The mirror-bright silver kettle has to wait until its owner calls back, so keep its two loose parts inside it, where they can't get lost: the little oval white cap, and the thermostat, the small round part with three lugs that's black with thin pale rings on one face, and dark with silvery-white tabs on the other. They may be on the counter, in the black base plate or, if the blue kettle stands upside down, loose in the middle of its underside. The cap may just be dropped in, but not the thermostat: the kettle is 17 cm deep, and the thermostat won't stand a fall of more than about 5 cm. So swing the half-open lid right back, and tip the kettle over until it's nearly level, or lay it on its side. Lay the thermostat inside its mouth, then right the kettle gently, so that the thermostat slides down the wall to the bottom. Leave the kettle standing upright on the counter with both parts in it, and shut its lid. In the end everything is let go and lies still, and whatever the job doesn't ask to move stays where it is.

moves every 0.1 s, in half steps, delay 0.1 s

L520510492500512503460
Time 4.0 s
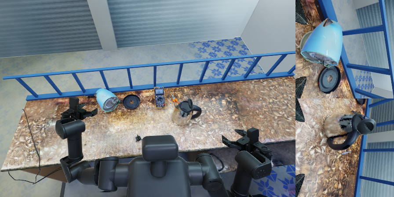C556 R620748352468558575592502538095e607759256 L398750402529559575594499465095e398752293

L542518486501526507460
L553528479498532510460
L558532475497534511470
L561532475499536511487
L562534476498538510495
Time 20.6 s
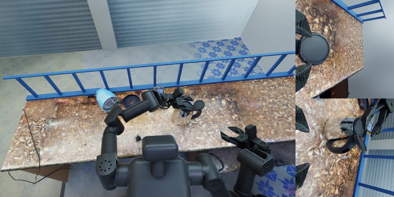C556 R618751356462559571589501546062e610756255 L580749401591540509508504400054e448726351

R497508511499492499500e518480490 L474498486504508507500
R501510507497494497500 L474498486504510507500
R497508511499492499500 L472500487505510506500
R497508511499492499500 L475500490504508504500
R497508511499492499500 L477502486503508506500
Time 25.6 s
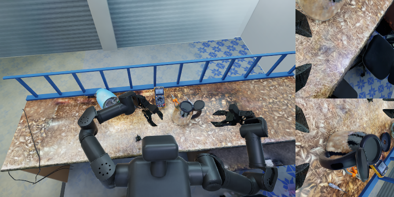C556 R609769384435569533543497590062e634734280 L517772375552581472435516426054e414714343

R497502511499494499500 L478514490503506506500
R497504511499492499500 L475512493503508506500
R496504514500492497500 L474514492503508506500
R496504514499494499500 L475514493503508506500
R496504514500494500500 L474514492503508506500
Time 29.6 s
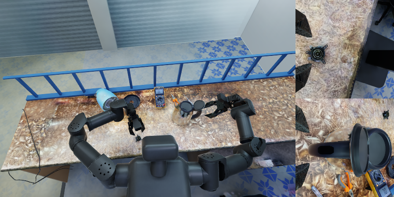C556 R602779403433574506507498600062e630727314 L478792363513595472408501462054e401714333

R497500503e502486509 L496504498
R500500503499498499500e504484507 L496504498500504500500
R506500503 L496504498
R501496504 L496504498
R499500501 L496504496500502503500
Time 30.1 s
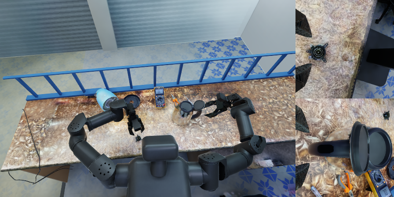C556 R602779403433574505506499600062e629726316 L477793363512595472407501464054e401714333

R499502501500498500500 L494504497
R498502504 L494504497
R498500504 L494504497
Re501488504 L496502498
Re503488503
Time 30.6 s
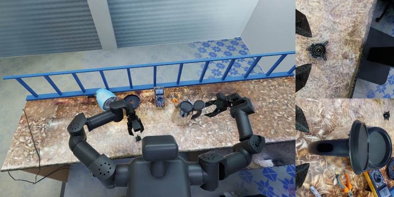C556 R601779404433574504505499600062e629726317 L476793363511596472407500464054e401714332

R506500500
hold
hold
hold
hold
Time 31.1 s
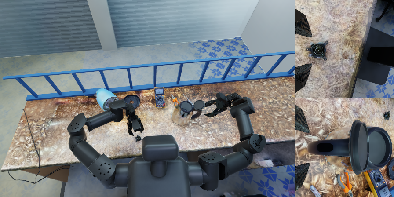C556 R602779404433574504505499600062e629725317 L476793363511595472407500464054e401715332

hold
hold
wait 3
R492508500 L502512496
R484514501 L503520494
R480520496 L503524492
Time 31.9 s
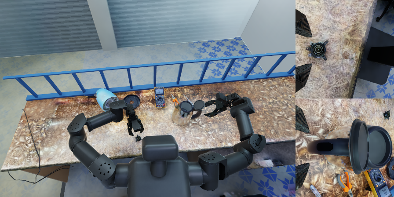C556 R601780404433574505505498600062e629725317 L475795362510596472407500464054e401715332

R485518498 L504516496
R485516498 L504514496
R485516498 L504514496
R486518496 L504516496
R486518496 L504514496
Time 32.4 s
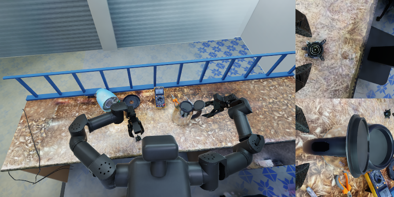C556 R598783404433574505505498600062e629726317 L476799361510596472406500465054e401717332

R486516496 L503512497
R487514498 L503510497
R492512497 L504508499
R492512497e500494503 L504508499
R492512497e501494504 L503508500
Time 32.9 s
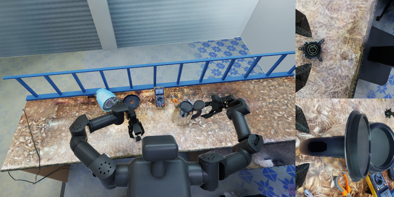C556 R595786404433574505505498600062e629727317 L476802360510595472406500465054e401718332

R493506498 L501508499
R493502501 L501508499
R493504498 L501506499
R493506498 L503506500
R493506498 L503506500
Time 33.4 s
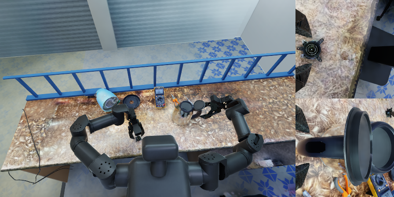C556 R594787404433574505505498600062e629727317 L476803360510595472407500465054e402718332

R493508498 L504506499
R493508498 L504504499
R493508498 L503504500
R494508497 L503504500
R493508495 L503504500
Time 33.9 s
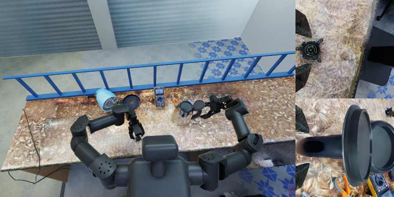C556 R593787405433574505505498600062e629727317 L477805360510595472406500465054e402719332

R493508495 L503504500
R494510497 L501506499
R496508498 L503506497
R494510497 L503504497
R496508498 L503502500
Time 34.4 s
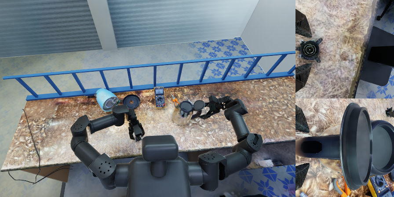C556 R592788405433574505505498600062e628727317 L477806359510595472407500464054e402719332

R497506497
R497504497
R497504497
R497504497
R499504499
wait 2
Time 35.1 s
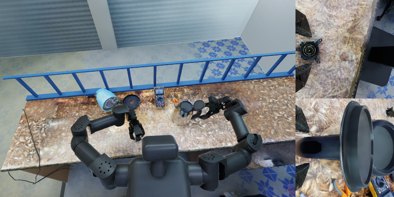C556 R592789404433574504505498600062e628728317 L477806359511595472407500465054e402719332

R501500499500498500460 L500500500501502501460
R501500499500498500460 L500500500501502501460
R500500500500500500460 L501500499500500500460
R499498501500500500464 L500502500500500500468
R499498501500500500470 L500502500500500500468
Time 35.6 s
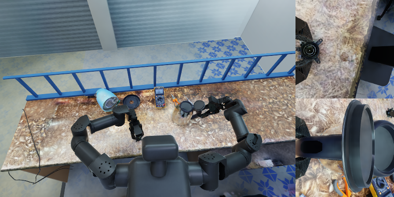C556 R592790404433574504504499600031e628728317 L477806359510596473406500465033e402719333

R499498501500500500470 L499502499500500500468
R499498501500500500470
R486474502 L500472503
R472452501 L501444507499498499490
R463430504 L510432529496486490490
R464424505 L515440543491474484490
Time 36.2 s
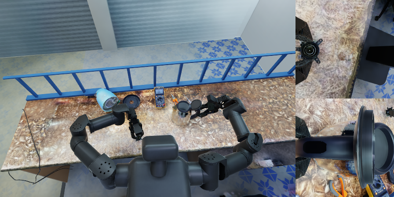C556 R588785404434575503504500600031e629726317 L478800359512595471407500463033e402718332

R462420505 L513448553490468482490
R457422506501498501490 L514450555490468482490
R453422508 L514448555490468482490
R446422509 L514448555490470482490
R437422505 L514448555490470482490e501508499
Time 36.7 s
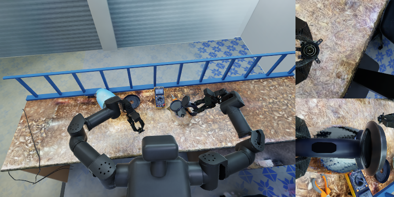C556 R578768404434575502505501600031e630721318 L482787371535587466421508439033e401716332

R435424505 L517448555488468481490e501510499
R439428507503498494490 L520450549487470480490
R444432507503500489490 L519450550488470481490
R457448504503498489490 L515460540492478485490
R473464503504496486490 L511470527496484490490
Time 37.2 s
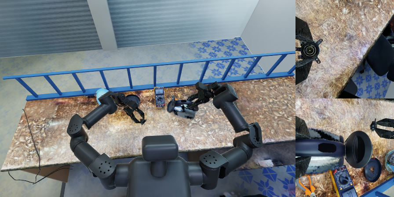C556 R565754405438578502505501600031e628717324 L486776383557577470442511420033e401717332

R484476503502498485490 L512476522495486491490
R483474502502498485490 L509474522495488491490
R486476502502498487490 L506478519496490493490
R484476503502498487490 L509478519496490493490
R487476504502500487490 L510476520495488491490
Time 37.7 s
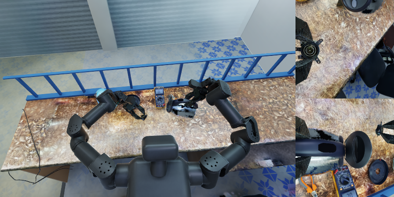C556 R561750405449586501505501600031e624714330 L488771388565571473452511413033e401717332

R484476503501500486490 L510474523495486491490
R484476503502498485490e486460523 L509474522495486491490
R484478503502498487490e489458518 L508476517496490493490
R490472504502500487490 L506478519496490493490
R488474505502500485490 L509476522495488491490
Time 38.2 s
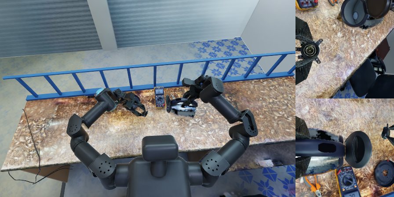C556 R558747405460592501505501600031e621707335 L490766393572565478463509407033e402717333

R484476503502498485490 L509474522495488491490
R483476502502498485490e481452520 L509472522496488490490
R487478504502500487490e485450513 L509476519498490491490
R493474507504500486490 L508478517496490493490
R491474508502500487490 L506478519496488493490
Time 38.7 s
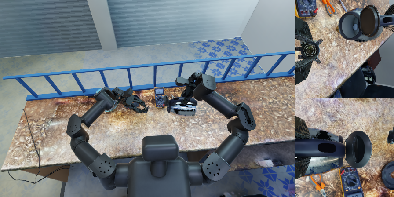C556 R556744405473596500504501600031e616698339 L492761398579559483474507404033e402717333

R488480505501500489490 L508478517496490493490
R490482504502500490490e481454509 L505480514497492494490e501510499
R491482502502500490490e483450505 L505480514497492494490
R497476506503500489490 L508480512497492494490
R495480507503500492490 L508484509497494494490
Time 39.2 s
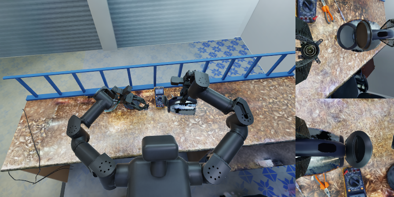C556 R553741405483599499504501600031e611690342 L493757402583555488483504402033e402718333

R496486504502500493490 L507484507499496496490
R496488504502502493490e484462501 L505486509499496496490
R494486505500500494490e486458499 L505484509499496496490
R498480507503500494490 L505484509499496496490
R498484507503502494490 L505486509499496496490
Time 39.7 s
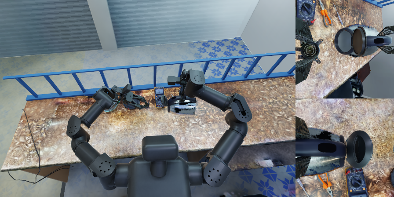C556 R552739405489599499504501600031e607683343 L494755404585552491488503401033e402718333

R497490503 L504486507499496496490
R494490503502500496490e487470498 L503488506
R497488506e489466497 L504488504500496497490
R500484506503500494490 L504488504
R500486506 L503488503500498497490
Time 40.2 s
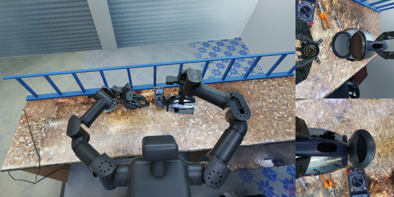C556 R551738405493600499504501600031e605679344 L495754406586550493491502400033e402718333

R497490503 L500490506
R498490504501500499490 L500490506499498499490
R498492504e489476497 L501490504
R498492504502500496490e489474497 L504488504500498497490
R501486507 L504486504
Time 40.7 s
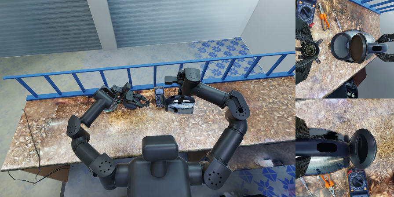C556 R551738405495600499504501600031e603676344 L495753407587549494493501400033e402718333

R497488506 L503488503500498497490
R500490503501502499490 L503488503
R499494501 L503488503500498497490
R497494503502500496490e486476496 L501488504
R497494503e486474496 L503490503500498497490
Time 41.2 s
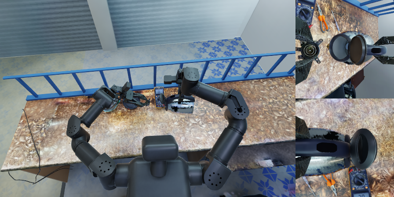C556 R551737406497600499504501600031e602674344 L496752408588548496495500400033e402718333

R500490506 L501492501
R501492504 L500494500
R500496503 L499494501
R500496503 L499492501
R499496501 L500494500
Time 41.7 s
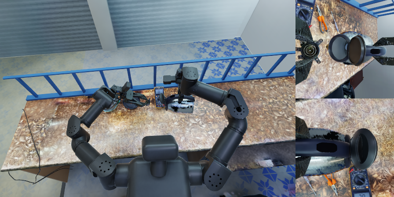C556 R550736406498600500504500600031e600671343 L496751408588547496496500400033e402718333

L500496500
hold
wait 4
L528508501
L557516503499500499490
L555516498
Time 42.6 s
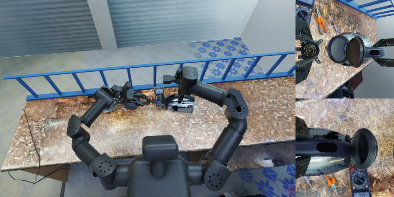C556 R550736406498600500504500600031e600671343 L499751409588547497497501400033e403718334

L554520497499500499490
L562522503
L570524496499500499490
L562522497
L554520497
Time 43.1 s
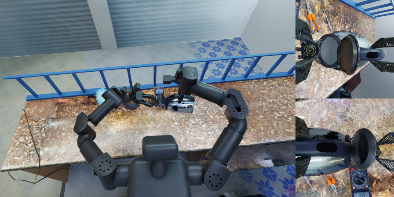C556 R550736406498600500504500600031e600671343 L514755410589545498497501400033e410721338

L555520496e532524514
L555520496e535526514
L537512496
L530510497
L531512502
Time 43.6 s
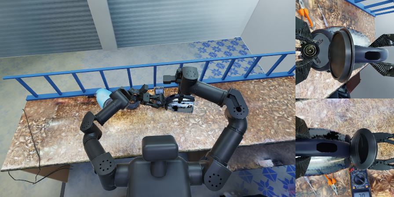C556 R550736406498600500504500600031e600671343 L525758409589545498497500400033e416725341

L534512496
L526514496
L520512498
L520512498
L513510499
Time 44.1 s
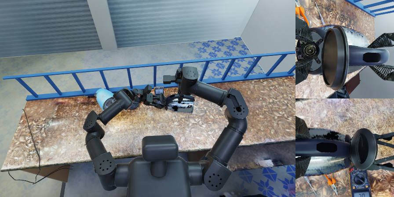C556 R550736406498600500504500600031e600671343 L531759409589545498497501400033e420726343

L511510498
L511508498
L514510498
L514510498
L514510498
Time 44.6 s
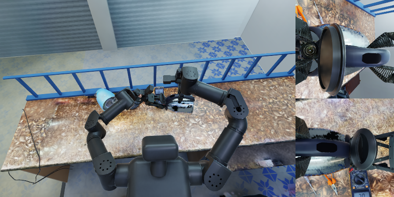C556 R550736406498600500504500600031e600671343 L534760409589545498497501400033e422727344

L510508499
L504506499
L501506499
L501504499
L501504499
L501506499
L501504499
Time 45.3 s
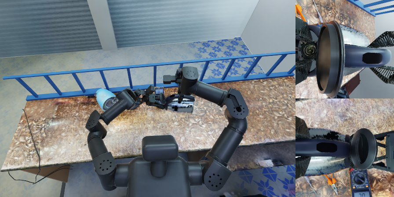C556 R550736406498600501504500600031e600671343 L535761409589545498497500400033e423727344

hold
hold
hold
L501500499500500500514
L500500500500500500508
L500500500500500500507
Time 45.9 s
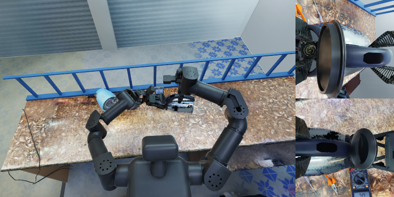C556 R550736406498600500504500600031e600671343 L535762409589546498497500400035e423727344

hold
hold
hold
L479492500
L455484501
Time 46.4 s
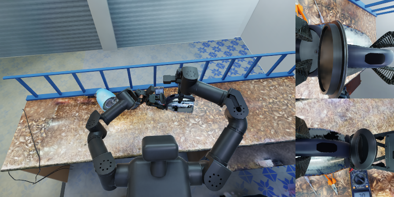C556 R550736406498600500504500600031e600671343 L534762409589546498497500400037e422727344

L437476505
L432472508
L432448508
L429428508
L429414511
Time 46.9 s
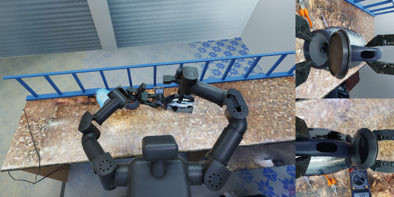C556 R550736406498600500504500600031e600671343 L520752408589545496496500400040e414723340

L427414509e468472486
L430418509e474476486
L434420508
L459454508
L481482509
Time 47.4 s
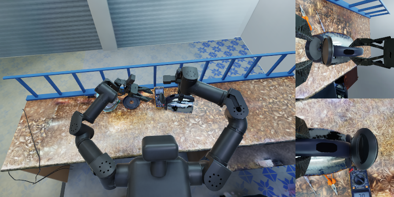C556 R550736406498600500504500600031e600671343 L505733409589545497496500400040e407716338

L494504503
L494504503
L494504503
L496504504
L497502503
hold
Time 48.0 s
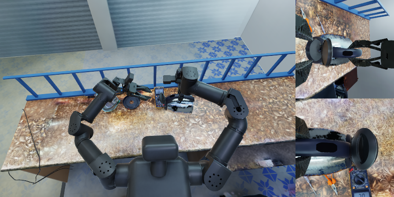C556 R550736406498600500504500600031e601671343 L504732410589545498497500400040e406714337

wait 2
R496510501499500511490
R490520501500500521490
R489530497499500525490
R486532494497500527490
R487530495499500528490
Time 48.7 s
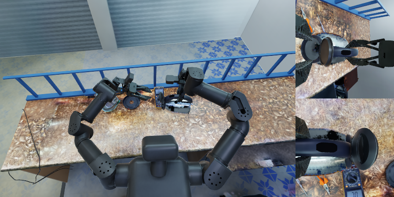C556 R548739407484599501504499600031e606676342 L504732410589545498497500400040e406714337

R487530495499500528490
R487530495499500528490
R486530494500498527490
R487530495500500527490
R486530494499500528490
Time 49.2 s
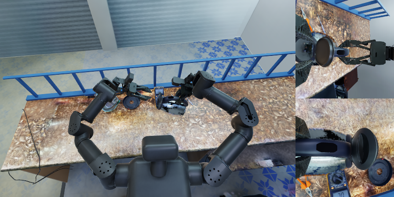C556 R545746407461592503505499600031e616687338 L504732410589545498497500400040e406714337

R487530495499500528490
R487530495499498528490
R492526494499500528490e528552477
R495524494499500528490e525552474
R500526494499500528490
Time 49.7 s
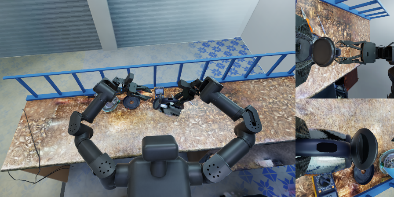C556 R542752407440580503504499600031e623698333 L504732410589545498497500400040e406714337

R507528493499500528490
R520520495499500520490
R527512494499500514490
R524504494499500514490
R526504496498500513490
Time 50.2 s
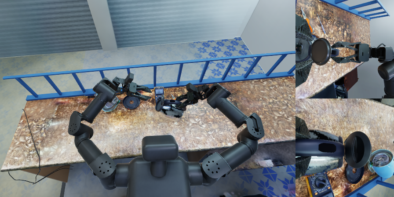C556 R545757407427568504504499600031e628705327 L504732410589545498497500400040e406714337

R523504495499500511490
R520502495499500511490
R523502495499500511490
R526502496499500511490
R526502496499500511490
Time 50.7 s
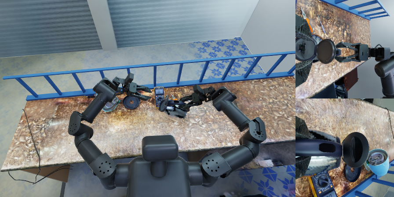C556 R552758406421562504505500600031e630707323 L504732410589545498497500400040e406714337

R524502494499498511490
R526504496499498511490
R526508496499500511490
R529510496499502511490
R529512496498500510490
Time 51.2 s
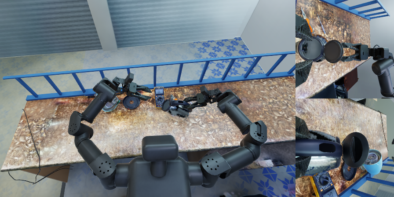C556 R559759406416554504504499600031e631710320 L504732410589545498497500400040e406714337

R530512494498500510490
R527514494498500510490e500522494
R526518496498500510490e500524494
R524520494498500510490
R524522494497500508490
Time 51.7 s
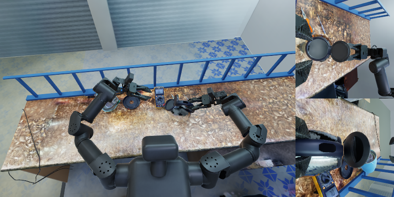C556 R566760406412547504504499600031e631713319 L504732410589545498497500400040e406714337

R524522494497500508490
R523524493497500506490
R523526493
R520528492497500503490
R520528492
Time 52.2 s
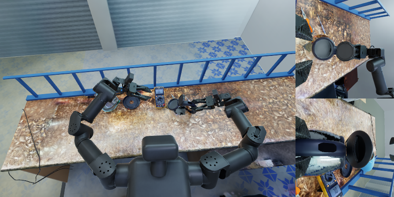C556 R573763406410543505505499600031e630716320 L504732410589545498497500400040e406714337

R519528491497498503490
R517528492
R516530494
R516528494
R517528492
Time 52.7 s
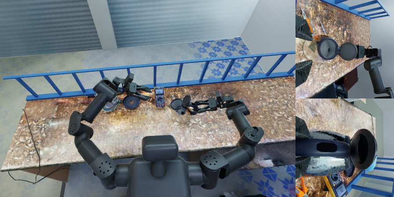C556 R579768406409542505505499600031e629719321 L504732410589545498497500400040e406714337

R515526492
R510528493
R510528493
R510528493
R510528496
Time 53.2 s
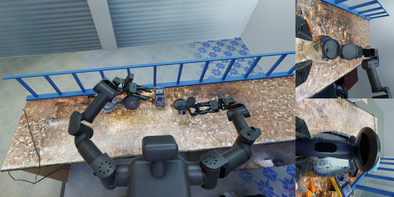C556 R584774405409542504505499600031e626722323 L504732410589545498497500400040e406714337

R506522497
R503520497
R503520494
R503520494
R503522494
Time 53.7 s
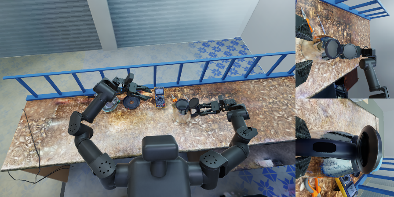C556 R586778405409542504505499600031e624726325 L504732410589545498497500400040e406714337

R500520494
R500520494
R500518494
R497514494
R496514496
